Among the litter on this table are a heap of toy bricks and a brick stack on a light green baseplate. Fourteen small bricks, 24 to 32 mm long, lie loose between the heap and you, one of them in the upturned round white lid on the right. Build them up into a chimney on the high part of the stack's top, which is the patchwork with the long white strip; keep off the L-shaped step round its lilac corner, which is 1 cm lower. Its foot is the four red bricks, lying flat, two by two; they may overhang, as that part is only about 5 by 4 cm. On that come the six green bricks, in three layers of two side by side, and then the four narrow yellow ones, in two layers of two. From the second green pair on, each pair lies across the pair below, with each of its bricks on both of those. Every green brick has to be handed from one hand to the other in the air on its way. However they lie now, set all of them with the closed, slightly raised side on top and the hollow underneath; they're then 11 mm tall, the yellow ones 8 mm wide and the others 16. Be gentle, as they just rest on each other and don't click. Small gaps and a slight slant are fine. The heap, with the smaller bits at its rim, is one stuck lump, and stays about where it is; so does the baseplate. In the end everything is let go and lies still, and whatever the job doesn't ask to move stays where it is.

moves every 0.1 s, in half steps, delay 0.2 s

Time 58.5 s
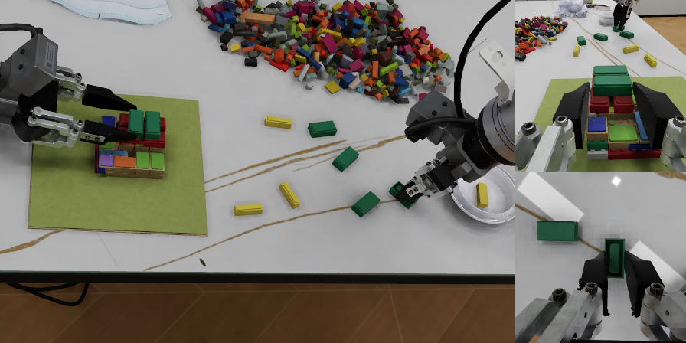C554 R589720401478595521569500572016e603605305 L509708405598519505505500400040e413674316

R500474500
R495460505507498507490 L496488499
R487452506514494516490 L490478499
R471448504522490529490 L488452498491496493500
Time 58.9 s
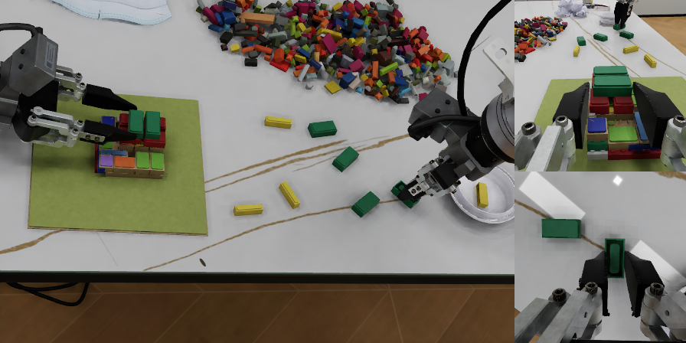C554 R589716401476595522569500573016e605606302 L509708405598519505505500400040e411673315

R457444504527486536490 L492434499480490485500
R445440506529486540490 L507428491467484475500
R434436509530484543490 L523428483458482468500
R428434510532484543490 L538440471453482463505
